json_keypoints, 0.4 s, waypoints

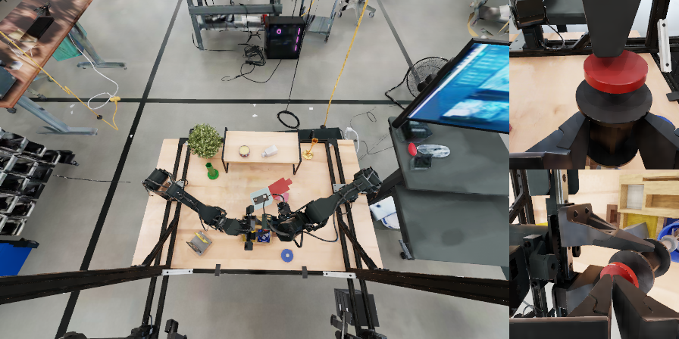R -186 -40 232, 2 63 -78, -1 -78 -63, 0. L -189 -31 178, -1 -94 -34, -100 1 0, 25. Camera -302 11 1037, 42 1 -91, 1 -100 0
{"right": {"points": [-188.1, -115.7, 324.8, -186.2, -32.4, 237.9, -186.3, -47.9, 225.3]}, "left": {"points": [-187.3, 81.1, 218.9, -211.2, -31.2, 177.5, -165.9, -31.8, 177.6]}}

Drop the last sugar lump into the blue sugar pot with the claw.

{"right": {"points": [-188.0, -115.8, 304.2, -186.4, -32.2, 217.5, -186.6, -47.7, 204.9]}, "left": {"points": [-187.3, 81.1, 209.8, -203.9, -31.3, 168.2, -173.1, -31.7, 168.4]}}
